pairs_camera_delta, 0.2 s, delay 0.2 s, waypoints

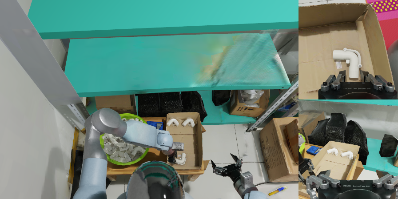R 353 283 1180, -22 -41 89, 96 -26 12, 104. L 157 355 1400, 30 52 80, -17 85 -49, 34. Camera 1428, -2 -50 -87

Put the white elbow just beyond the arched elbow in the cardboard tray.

L: position x=-24 y=-36 z=-51 rotation rx=+0.3 ry=+0.0 rz=-0.1 grip=+1
